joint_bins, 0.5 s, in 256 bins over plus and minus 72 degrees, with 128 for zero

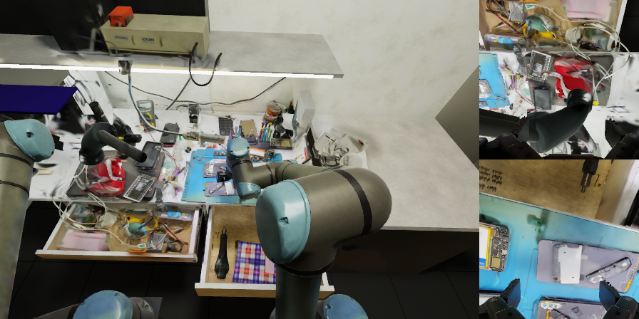R joints 107 -70 115 -151 -92 5, 526 -7 72, 26 6 -96, -22 98 0, 88. L joints 109 -115 107 -110 -101 17, 370 516 436, 49 -2 -87, 0 100 -2, 87. Camera -79 -17 920, 65 -2 -76, 1 -100 3

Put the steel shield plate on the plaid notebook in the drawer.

129 130 127 127 128 128 247 128 128 128 128 128 128 254
